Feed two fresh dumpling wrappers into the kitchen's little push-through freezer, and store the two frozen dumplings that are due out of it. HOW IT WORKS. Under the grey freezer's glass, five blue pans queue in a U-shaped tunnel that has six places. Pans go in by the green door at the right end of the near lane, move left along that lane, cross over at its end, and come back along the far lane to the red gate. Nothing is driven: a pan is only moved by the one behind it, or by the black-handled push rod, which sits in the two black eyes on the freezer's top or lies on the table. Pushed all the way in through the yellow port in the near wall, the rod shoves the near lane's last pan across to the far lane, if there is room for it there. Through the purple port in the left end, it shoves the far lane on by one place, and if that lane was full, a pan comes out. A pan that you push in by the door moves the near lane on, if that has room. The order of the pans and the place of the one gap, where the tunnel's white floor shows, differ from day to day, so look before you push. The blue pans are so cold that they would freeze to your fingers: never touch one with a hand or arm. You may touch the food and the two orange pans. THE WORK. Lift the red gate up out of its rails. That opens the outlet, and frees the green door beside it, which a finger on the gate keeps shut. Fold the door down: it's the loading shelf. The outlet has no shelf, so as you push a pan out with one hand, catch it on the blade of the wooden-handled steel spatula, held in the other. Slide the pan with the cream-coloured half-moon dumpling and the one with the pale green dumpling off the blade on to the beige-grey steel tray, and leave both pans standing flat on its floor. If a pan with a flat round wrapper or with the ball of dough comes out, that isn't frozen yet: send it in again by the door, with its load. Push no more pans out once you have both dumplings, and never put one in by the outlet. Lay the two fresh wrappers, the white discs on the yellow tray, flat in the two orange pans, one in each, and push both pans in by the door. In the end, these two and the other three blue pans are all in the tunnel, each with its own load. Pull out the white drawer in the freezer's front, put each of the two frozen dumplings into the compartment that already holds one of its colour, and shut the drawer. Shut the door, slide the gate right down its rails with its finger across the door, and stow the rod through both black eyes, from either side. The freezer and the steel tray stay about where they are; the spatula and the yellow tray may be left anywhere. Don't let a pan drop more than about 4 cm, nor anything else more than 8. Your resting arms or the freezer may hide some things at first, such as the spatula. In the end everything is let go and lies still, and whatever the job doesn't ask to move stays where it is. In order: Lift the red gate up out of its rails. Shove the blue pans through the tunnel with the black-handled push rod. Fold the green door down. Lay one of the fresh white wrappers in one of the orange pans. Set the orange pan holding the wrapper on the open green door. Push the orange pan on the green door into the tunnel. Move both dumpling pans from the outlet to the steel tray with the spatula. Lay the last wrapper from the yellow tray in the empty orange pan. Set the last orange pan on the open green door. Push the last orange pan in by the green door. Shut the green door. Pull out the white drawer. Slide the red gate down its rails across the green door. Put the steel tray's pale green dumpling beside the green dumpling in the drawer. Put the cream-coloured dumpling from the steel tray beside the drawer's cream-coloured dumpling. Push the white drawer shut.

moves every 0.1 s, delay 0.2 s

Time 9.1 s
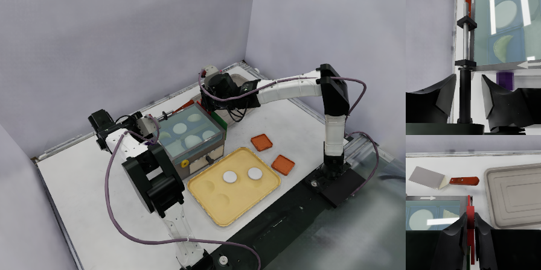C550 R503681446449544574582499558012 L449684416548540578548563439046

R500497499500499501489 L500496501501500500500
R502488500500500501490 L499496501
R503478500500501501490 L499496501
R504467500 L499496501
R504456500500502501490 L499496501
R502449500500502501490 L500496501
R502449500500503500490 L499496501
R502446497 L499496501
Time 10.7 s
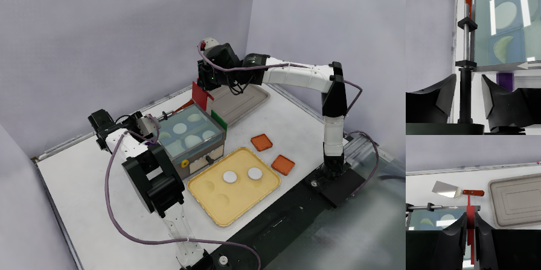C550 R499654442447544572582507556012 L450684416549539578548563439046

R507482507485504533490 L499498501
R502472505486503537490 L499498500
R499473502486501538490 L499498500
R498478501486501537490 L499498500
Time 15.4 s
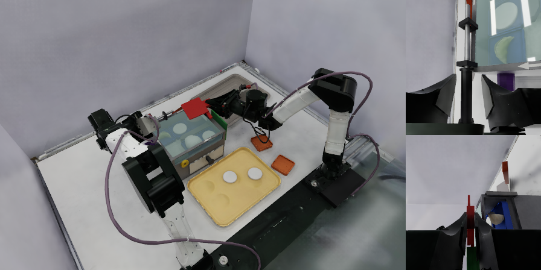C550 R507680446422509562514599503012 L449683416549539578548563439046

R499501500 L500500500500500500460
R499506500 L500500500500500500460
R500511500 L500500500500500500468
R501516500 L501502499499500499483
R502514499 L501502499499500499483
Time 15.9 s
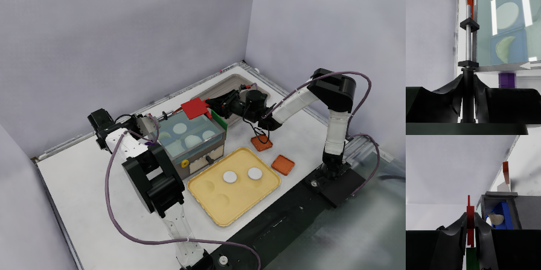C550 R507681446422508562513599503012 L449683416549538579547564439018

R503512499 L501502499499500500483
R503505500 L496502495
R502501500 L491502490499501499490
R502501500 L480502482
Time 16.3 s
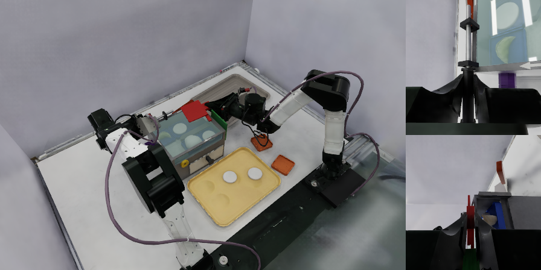C550 R506684447422508562513599503012 L449683416549539578547564439018

R502502500 L470502475498500499490
R503502500 L465504470
R503502500 L459504467499499498490
R503502500 L467504473
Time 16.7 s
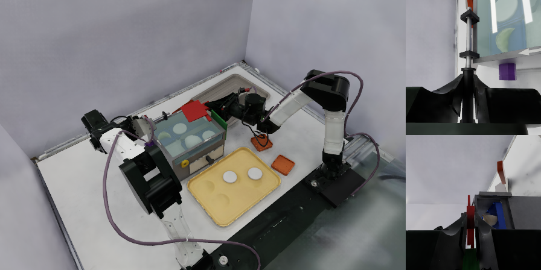C550 R506684446422508562512599503012 L445682413548540578546564439018

R503502500 L468505473500497499490
R502502500 L473507477500499499490
R502502500 L480509485
R502501500 L477510480500496498490
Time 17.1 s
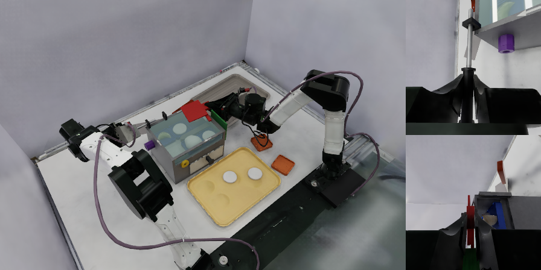C550 R506684446422508562512599503012 L434680403545541579548564440018

R502501500 L474511474499491499490
R502501500 L477511477499491499490
R502501500 L478510474505492505490
R502501500 L483509473511494510490
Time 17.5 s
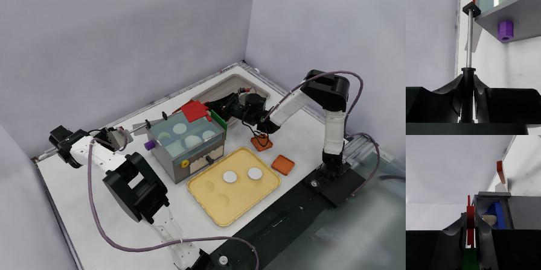C550 R506684446422508562513599503012 L427681397542541581550564442018

L493515475515497513490
L495516480518499516490
L495516486521501519490
L496517489521501520490
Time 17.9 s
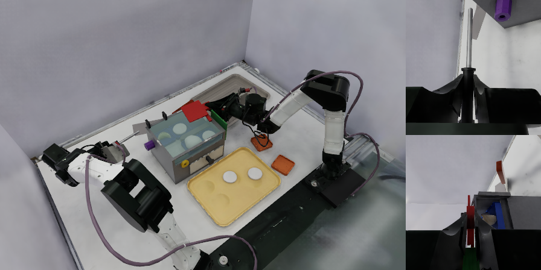C550 R507684446422508562512599503012 L423684388532538587549572451018

L496520489521501518490
L496521488520501517490
L496519487521501518490
L498519486520501518490
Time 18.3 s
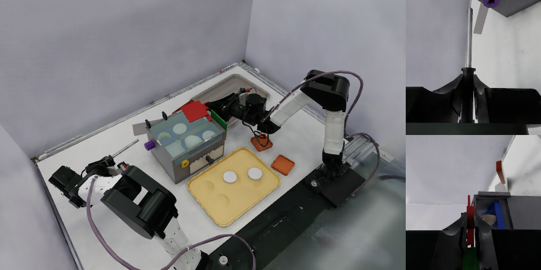C550 R507684446422508562512599503012 L422691383526527593537586464018

L500520486519501518490
L500523487518501516490
L504522493515503513490
L509518499513504511490
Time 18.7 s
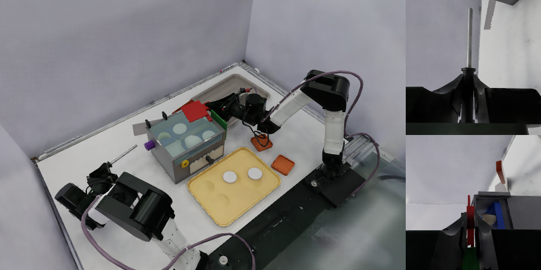C550 R507684446422508562512599503012 L422695378522514597520596482018

L510509506509504509490
L509505508505503506490
L508505509502502503490
L507509509
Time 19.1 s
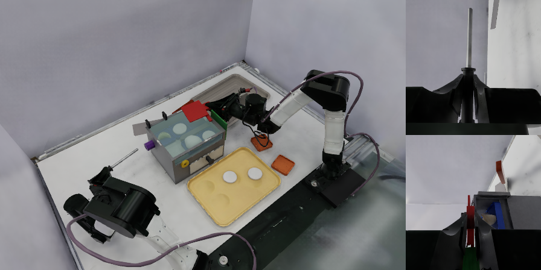C550 R507684446422508562512599503012 L422698378524504597507600494018

L507514509498500496490
L506516509497500495490
L505517508497500494490
L503517505497499495490
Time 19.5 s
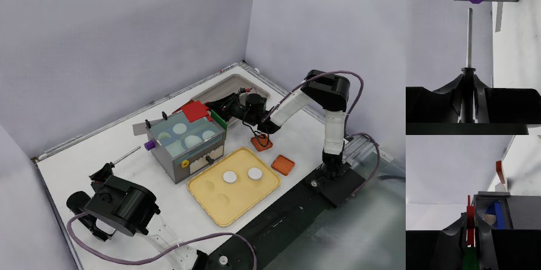C550 R507684446422508562512599503012 L424696380526503596502600497018

L500516502497498495490
L499516501497497495490
L500516501497497495490
L500516501497497495490
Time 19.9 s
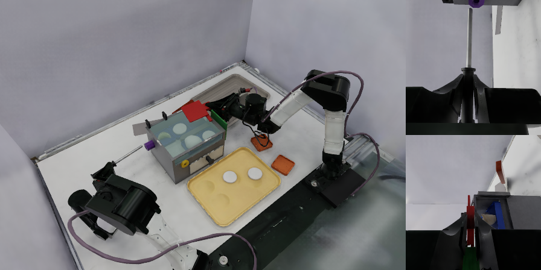C550 R507684446422508562512599503012 L425696381528503596502600497018

L499516501497497495490
L500516501497497495490
L500516501497497495490
L499516501497497495490
L499516501497497495490
L499516501497497495490
L500516501497497495490
L500516501497497495490
L499516501497497496490
L500516501497497495490
R500500500500500499527 L500516501497497495490
R500500500500500499527 L499516501497497496490
R500500500500500499524 L500516501497497496490
R499497500 L499516501497497496490
R499496500 L499515501497497496490
R499495500 L500515501497497496490
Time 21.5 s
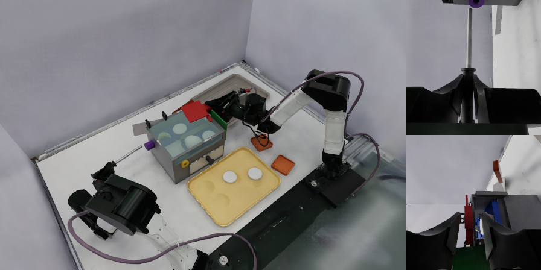C550 R507685446422510562514599502038 L425696381528503596502600497018

R499495500 L499515501498497496490
R499494500 L499515501498497496490
R499494500 L499515501498497496490
R499494500 L500516501497497495490
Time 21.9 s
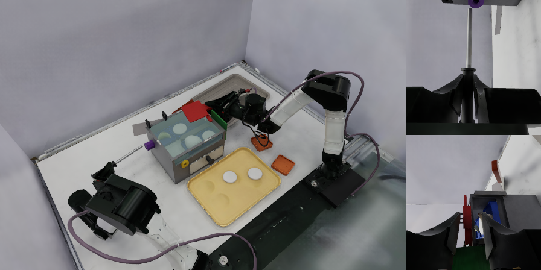C550 R507686446422511562515599502038 L425696381528503596502600497018

R499494500 L500517501497497495490
R503493502 L500517501497497495490
R508491503502499502500 L500517501497497495490
R515492507502499502500 L500517501497497495490
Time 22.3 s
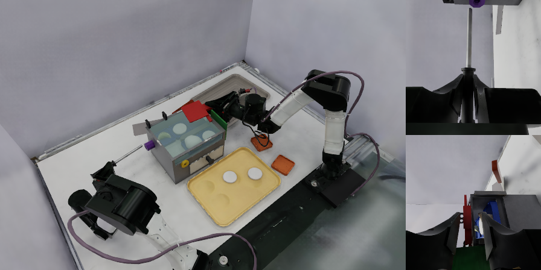C550 R507686446422511562515599502038 L425695381528502596501600497018

R519495507 L500517501497497495490
R515498505 L500517501497497495490
R512497503 L500516501497498495490
R509496501502498501500 L501513500498499496490
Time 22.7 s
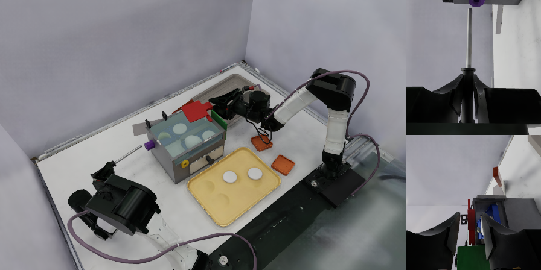C550 R512684449422510562514599502038 L424696381527503596502600497018

R509497501 L501507500498499497490
R509497502 L501504499
R507498500 L502503499
R507498500 L502502499
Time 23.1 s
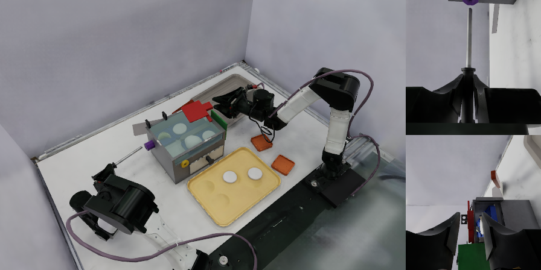C550 R515684451422510562514599502038 L424699381526503597505600495018

R507498501 L502501499
R505497501501500502500 L502501500
R503497501 L502500500
R501497499 L502500499
